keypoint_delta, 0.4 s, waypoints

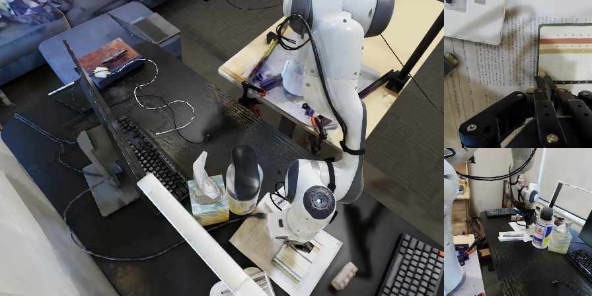R 205 923 227, 0 100 1, 75 1 -66, 7. Camera 951, 0 85 53, 100 0 0

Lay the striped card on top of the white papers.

R501498497506499495496499504
